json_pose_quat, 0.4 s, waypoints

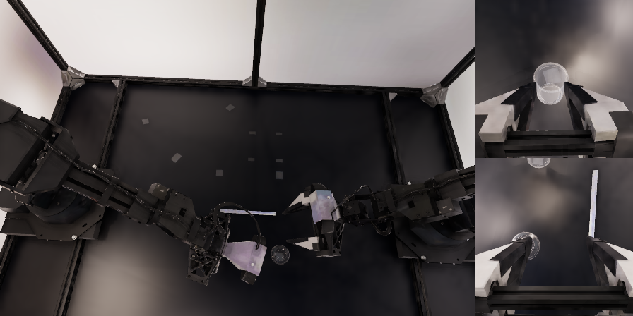R -44 -97 82, -9 75 -66, 99 12 0, 60. L -103 81 36, 1 0 -100, -96 27 -1, 30. Camera -202 17 782, 42 2 -91, 6 -100 0
{"right": {"position": [-0.044, -0.097, 0.082], "rotation": [0.309, -0.603, -0.683, -0.275], "gripper": 0.060}, "left": {"position": [-0.103, 0.081, 0.036], "rotation": [0.001, -0.606, 0.795, -0.003], "gripper": 0.030}}

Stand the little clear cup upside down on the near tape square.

{"right": {"position": [-0.031, -0.101, 0.090], "rotation": [0.351, -0.594, -0.648, -0.323]}, "left": {"position": [-0.101, 0.079, 0.034], "rotation": [0.000, -0.607, 0.794, -0.001], "gripper": 0.020}}
